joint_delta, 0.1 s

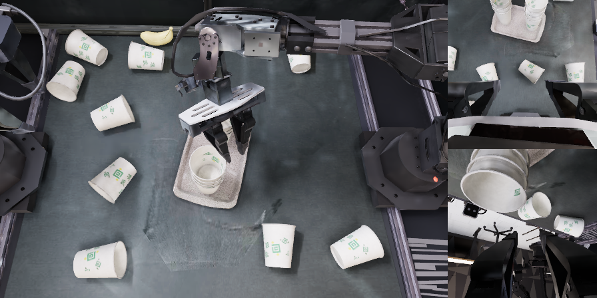R joints -11 23 -14 29 98 46, -24 -47 182, -51 -18 -84, 52 -84 -14, 25. L joints 6 -50 35 -1 76 7, 14 272 279, 0 -48 -88, -100 -2 1, 63. Camera -244 0 711, 40 -5 -92, -2 -100 5

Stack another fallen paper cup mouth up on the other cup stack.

R489432634547420457501
